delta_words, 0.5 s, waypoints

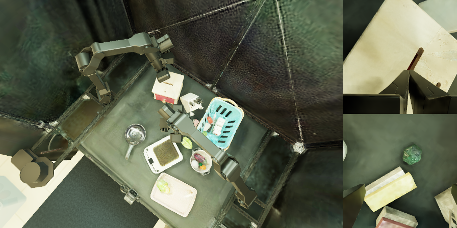R 29 881 190, -3 97 23, 3 -23 97, 86. L -28 814 433, 37 90 -23, 24 -34 -91, 0. Camera 971, 0 96 26, 100 0 0

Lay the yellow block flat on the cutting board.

R right 30 down 4 near 15 tipnear 6 ccw 24 tipright 8 close 1 L right 0 tipaway 0
